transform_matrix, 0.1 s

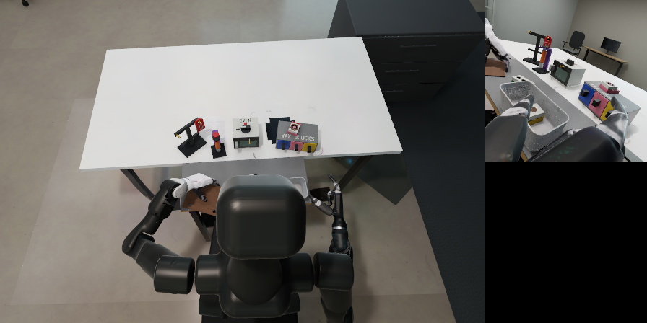R 321 -265 153, 70 71 -1, 68 -67 30, 92, tips 1 72 171, 2 176 175, -12 94 122, -29 102 125, -45 106 121. L 367 163 12, -33 -27 -90, 79 -60 -11, 72, tips -4 89 160, -4 180 159, 11 110 106, 31 106 108, 49 108 108. Camera -92 20 1174, 46 0 -89, -2 -100 -1
right matrix: -0.207 0.680 0.703 0.321 0.218 -0.669 0.711 -0.265 0.954 0.301 -0.010 0.153; gripper: 0.092; thumb: 0.001 0.072 0.171; index: 0.002 0.176 0.175; middle: -0.012 0.094 0.122; ring: -0.029 0.102 0.125; little: -0.045 0.106 0.121
left matrix: 0.513 0.794 -0.327 0.367 0.752 -0.599 -0.274 0.163 -0.413 -0.105 -0.904 0.012; gripper: 0.072; thumb: -0.004 0.089 0.160; index: -0.004 0.180 0.159; middle: 0.011 0.110 0.106; ring: 0.031 0.106 0.108; little: 0.049 0.108 0.108

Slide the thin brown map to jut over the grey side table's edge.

left matrix: 0.519 0.774 -0.362 0.349 0.750 -0.616 -0.243 0.170 -0.411 -0.146 -0.900 0.002; gripper: 0.070; index: -0.004 0.181 0.159
